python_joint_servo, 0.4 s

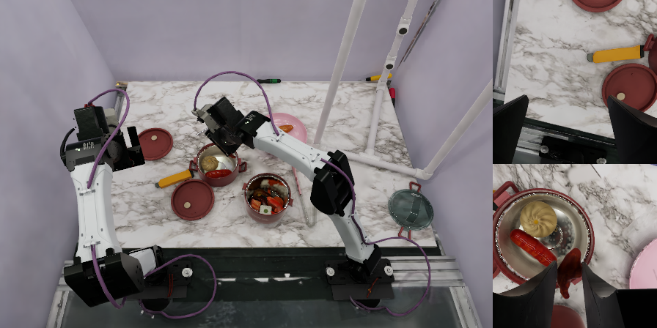R joints 48 129 122 -48 5 -5, 372 100 128, 43 38 -82, 77 -63 12, 28. L joints 15 69 74 -61 -1 0, 258 380 224, 54 15 -83, 27 -96 0, 86. Camera -169 51 972, 49 -2 -87, -1 -100 1
right.servo_j([0.844, 2.254, 2.133, -0.835, 0.089, -0.086])
right.gripper.move(0.028)
left.servo_j([0.254, 1.196, 1.290, -1.068, -0.016, -0.002])
left.gripper.move(0.086)

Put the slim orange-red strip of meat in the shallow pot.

right.servo_j([0.850, 2.264, 2.053, -0.722, 0.056, -0.119])
right.gripper.move(0.021)
